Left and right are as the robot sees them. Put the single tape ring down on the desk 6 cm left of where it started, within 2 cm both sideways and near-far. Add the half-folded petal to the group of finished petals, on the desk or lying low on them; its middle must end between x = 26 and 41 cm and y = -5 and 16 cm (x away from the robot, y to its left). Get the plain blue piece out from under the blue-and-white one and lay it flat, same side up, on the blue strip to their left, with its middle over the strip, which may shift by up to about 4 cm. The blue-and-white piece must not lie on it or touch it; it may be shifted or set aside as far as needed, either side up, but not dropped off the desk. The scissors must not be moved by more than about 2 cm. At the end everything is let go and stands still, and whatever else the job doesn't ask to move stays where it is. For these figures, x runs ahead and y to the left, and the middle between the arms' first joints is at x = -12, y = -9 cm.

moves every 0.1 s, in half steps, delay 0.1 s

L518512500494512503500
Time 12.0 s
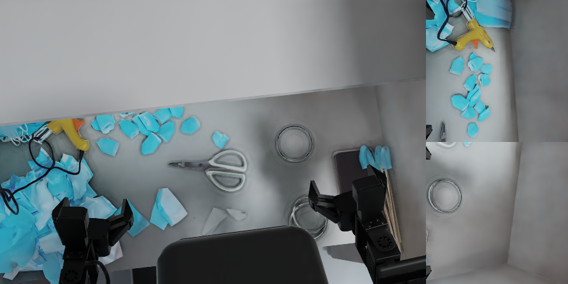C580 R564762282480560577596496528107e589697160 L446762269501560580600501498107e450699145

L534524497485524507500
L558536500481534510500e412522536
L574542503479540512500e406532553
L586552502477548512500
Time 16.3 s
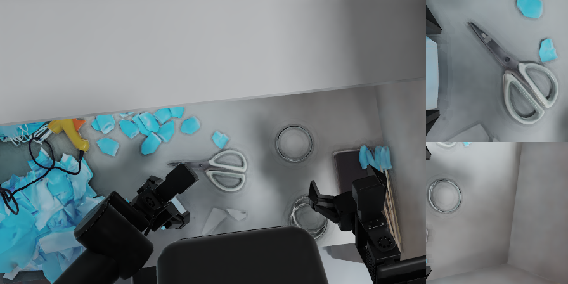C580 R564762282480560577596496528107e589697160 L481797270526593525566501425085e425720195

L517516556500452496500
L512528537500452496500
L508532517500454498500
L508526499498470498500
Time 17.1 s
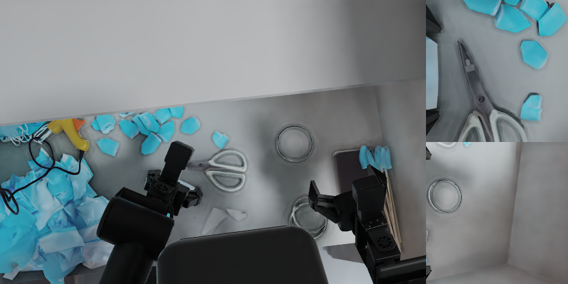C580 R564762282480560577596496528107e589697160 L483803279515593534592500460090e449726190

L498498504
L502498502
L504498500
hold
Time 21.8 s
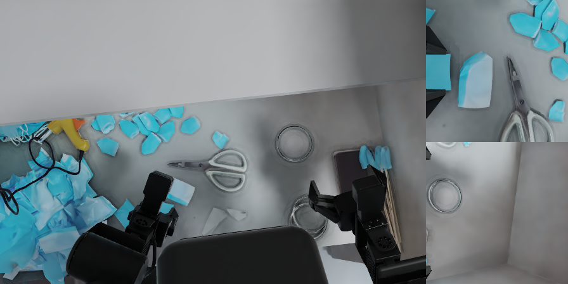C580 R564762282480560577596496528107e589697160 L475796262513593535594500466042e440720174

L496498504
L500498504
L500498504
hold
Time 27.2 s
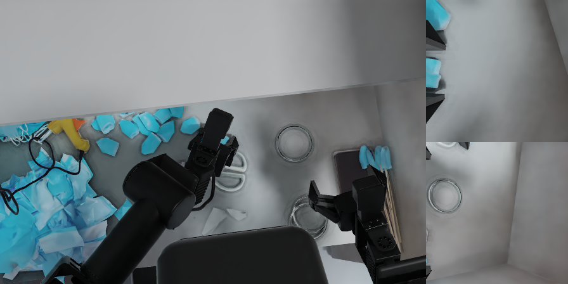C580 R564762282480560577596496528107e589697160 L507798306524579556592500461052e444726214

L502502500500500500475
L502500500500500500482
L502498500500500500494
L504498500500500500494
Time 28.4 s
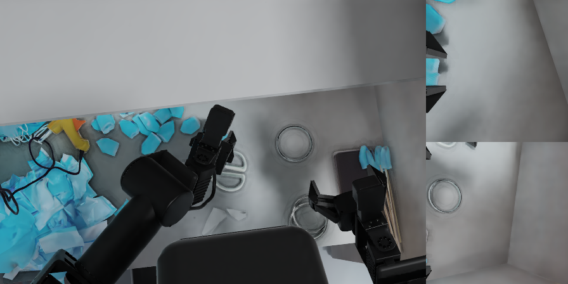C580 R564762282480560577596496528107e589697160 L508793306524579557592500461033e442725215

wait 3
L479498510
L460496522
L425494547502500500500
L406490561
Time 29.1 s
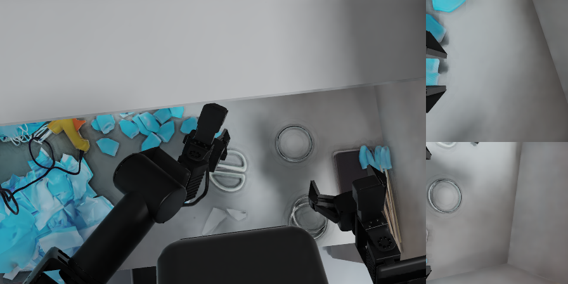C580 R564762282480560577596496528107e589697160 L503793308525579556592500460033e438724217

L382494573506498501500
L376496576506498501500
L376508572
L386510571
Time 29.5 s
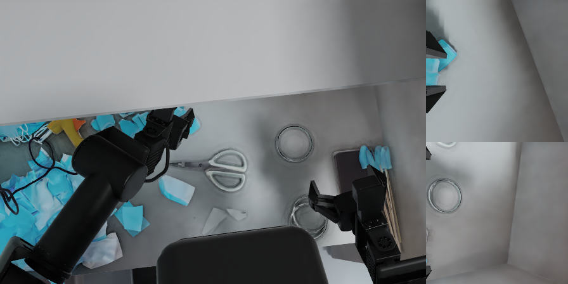C580 R564762282480560577596496528107e589697160 L482793321526578557591499459033e429720222

L417520552504498500500
L440526536
L472526515
L491516507
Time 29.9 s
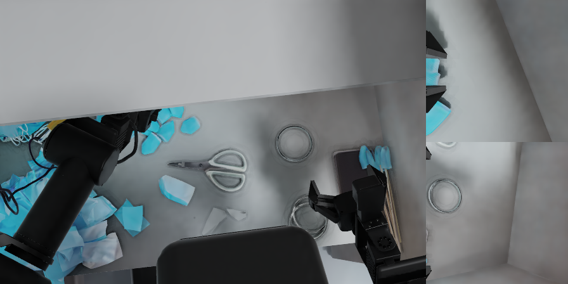C580 R564762282480560577596496528107e589697160 L467797330525577559592500460033e425717226

L506504503500500500514
L504500500500500500510
L502498502502500500507
hold
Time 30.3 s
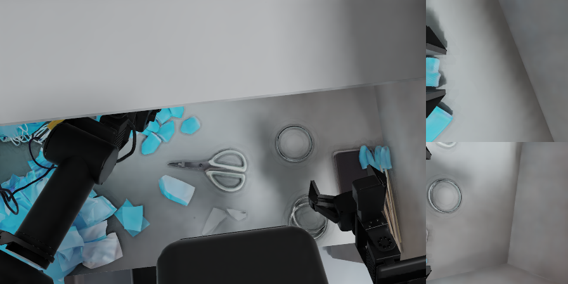C580 R564762282480560577596496528107e589697160 L466799330525577559592501461042e425717227

hold
hold
hold
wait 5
R497514512492504499479 L500484498500496500500
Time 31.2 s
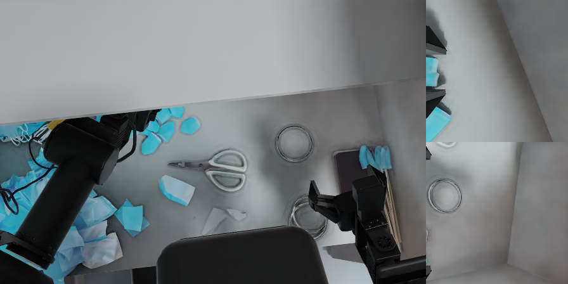C580 R564762282480560577596496528107e589698161 L466798330525577559592501461042e425717227

R493528525484508498479 L499470494500494500500
R483540551482512500464e503570571 L493458469500482498526
R478552564480516500475e499582594 L483456444500470500526
R477564570476514498465 L485470410500464498531
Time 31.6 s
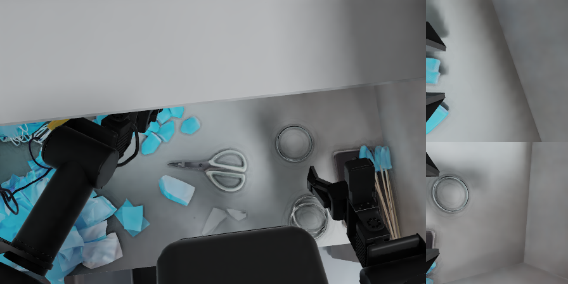C580 R563770287487570570598498520076e588706169 L466791327518576562595502470056e424718221

R477568572474514499476 L482480392502462498517
R480556560476516502465 L481484382500460498523
R483544547476516502476e467546593 L483476384498458496516
R491530529480514500485e483530575 L489472408498458496523e551508394
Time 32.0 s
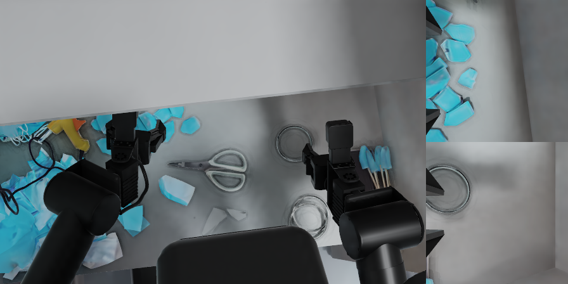C580 R559784297494583555599500510036e580720188 L461785308500575566600502498087e426721200

R504520520484510496500 L493472427500460498516e559506415
R501510510490506499500 L499476452500466498510
R495500508 L499484466500472496500
R500498504e520498506 L499492486500484498500
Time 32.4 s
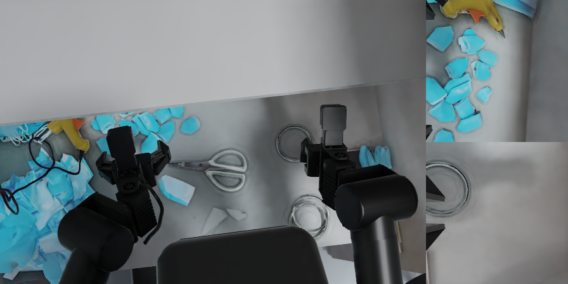C580 R559788300498588547600500504027e577724198 L460779296483574565597501524107e435722185

Re522498502 L501500494
R506500501
R502500502
hold
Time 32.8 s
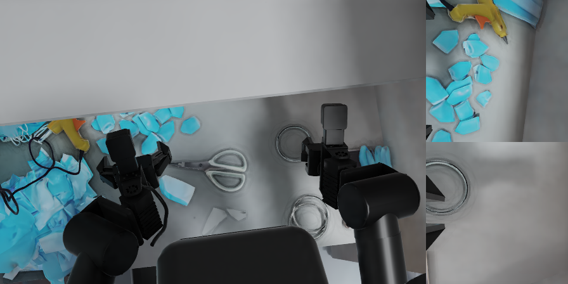C580 R560788300499588547600500504027e579724199 L460778294480575564596501529107e438723183

hold
hold
hold
hold
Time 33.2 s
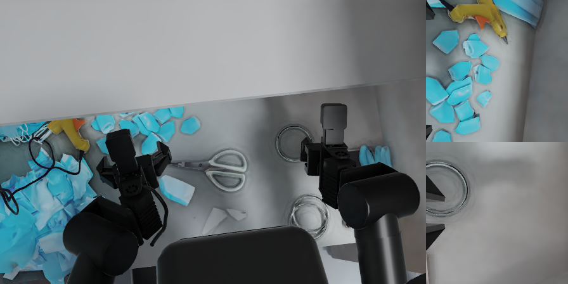C580 R559788300498589546600500504027e579724199 L460778294480575564596501529107e438723183

hold
hold
R499518510
R500536522
R500546518
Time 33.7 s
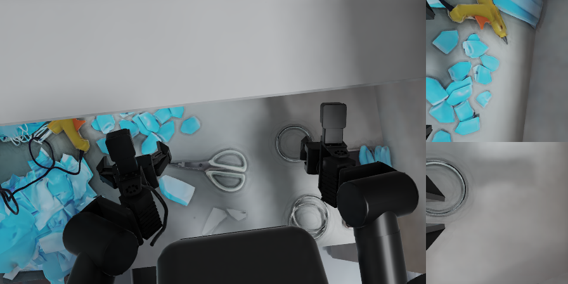C580 R559791301498588547600500504027e580724200 L460778294480575564596501529107e438723183

R501546514e532498521
R500532504e539496516
R506518501
R500506500500500500473
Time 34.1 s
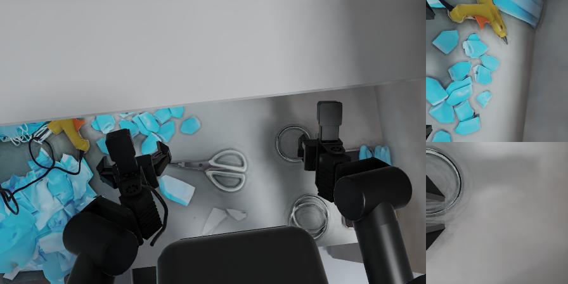C580 R559798303498588547600500504027e584724204 L460778294480575564596501529107e438723183

R500502500500500500473
R500500500500500500484
hold
hold
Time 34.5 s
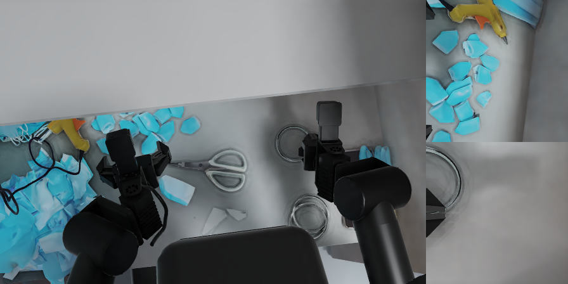C580 R559798303498588547600500504002e585724204 L460778294480575564596501529107e438723183

hold
R500488500
R500476500
R500482500e518496502
R500494498e518496502
R504502498
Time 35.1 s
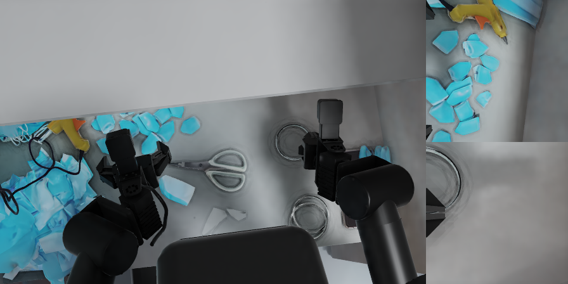C580 R559795304498588547600500503002e586724204 L460778294480575564596501529107e438723183

hold
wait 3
R486500497
R470498495
R442500492
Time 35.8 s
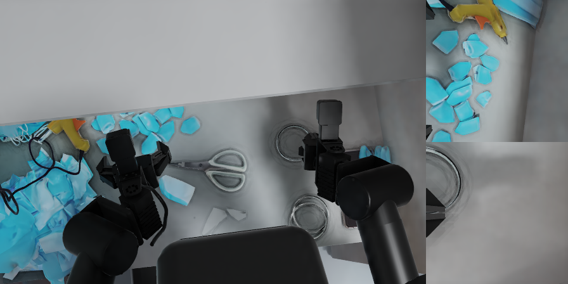C580 R558796303499589546600499504002e586724205 L460778294480575564596501529107e438723183

R428500493e483504508
R436508494e497502512
R458516498
R482516500
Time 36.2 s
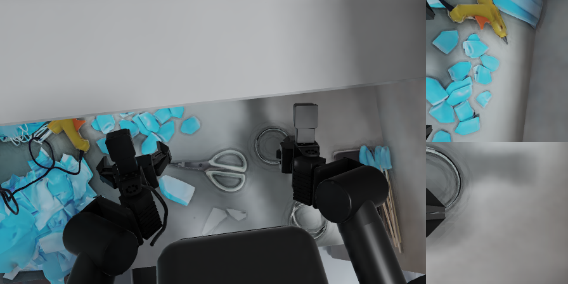C580 R547797302498588547600500503002e583725206 L460778294480575564596501529107e438723183

R490510499
R496504502502500500517e519498508
R496500502502500502517e519498508
R504500500500498500513
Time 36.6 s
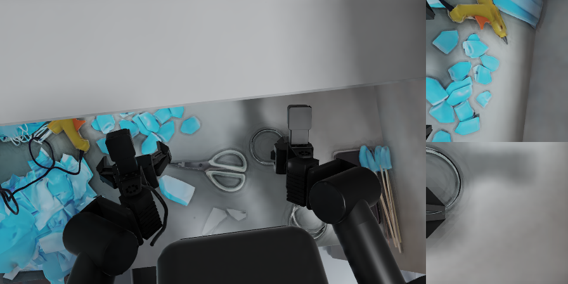C580 R545798302498588547600500503009e584725207 L460778294480575564596501529107e438723183

hold
hold
hold
hold
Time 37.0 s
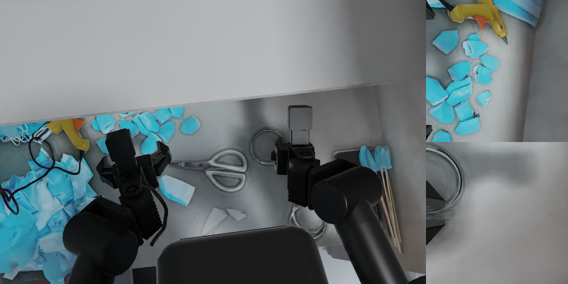C580 R545799302498588547600500504017e585725207 L460778294480575564596501529107e438723183

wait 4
R500486500502502498500
R500470498504506498500
R505448488508512499540
R508434481512516499540e516488459
R517424468514520499540e530480443
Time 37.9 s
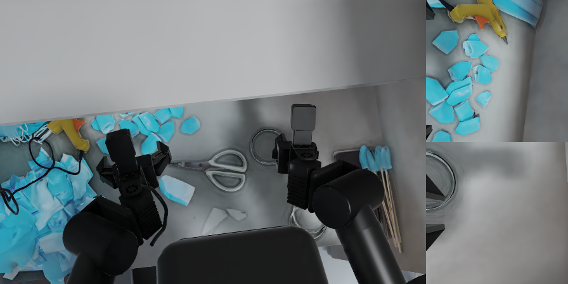C580 R546790302502586552600499498037e585724203 L460778294480575564596501529107e438723183

R528422457516520498537
R525436452516520500540
R527454454514520497536
R520474464512518497522e522476458
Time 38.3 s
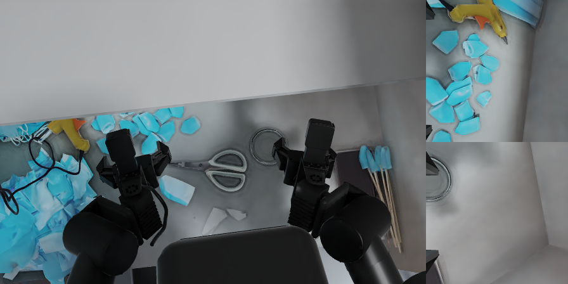C580 R552775296511578561599499483090e589720191 L460778294480575564596501529107e438723183

R509484471510516501510e525480474
R504496482504506500500
R499502488
R498502496
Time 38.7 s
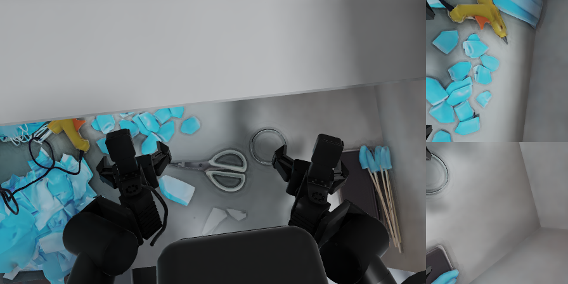C580 R554771292517574565597501474106e592716186 L460778294480575564596501529107e438723183

R498502496
R498502496
R498502496
hold
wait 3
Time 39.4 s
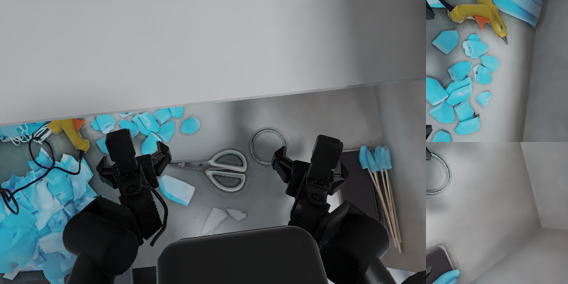C580 R554771291517574565597500475106e592716186 L460778294480575564596501529107e438723183

hold
hold
hold
hold
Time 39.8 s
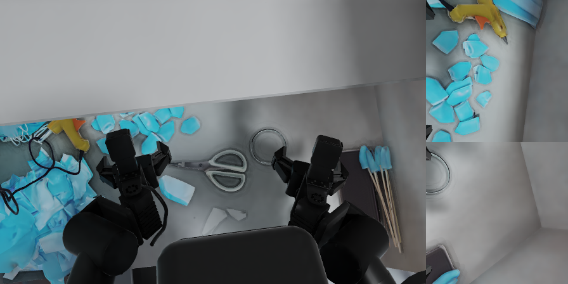C580 R554771291517574565597500475106e592716186 L460778294480575564596501529107e438723183

hold
hold
hold
hold
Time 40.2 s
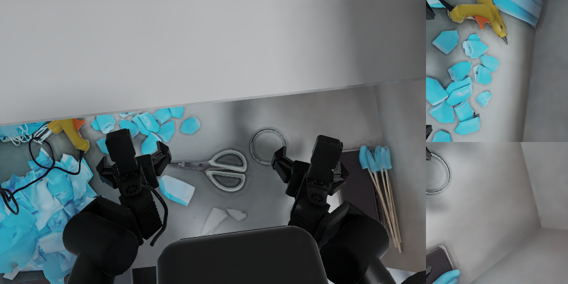C580 R554771291517574565597500475106e592716186 L460778294480575564596501529107e438723183

hold
hold
hold
hold
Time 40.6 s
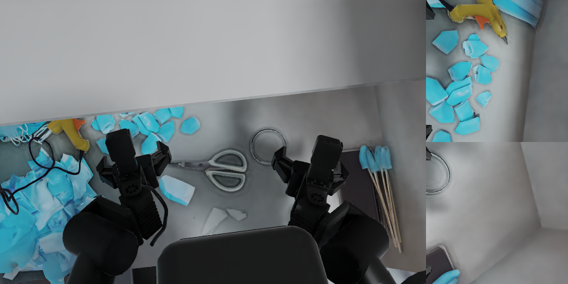C580 R554771291517574565597500475106e592716186 L460778294480575564596501529107e438723183

done
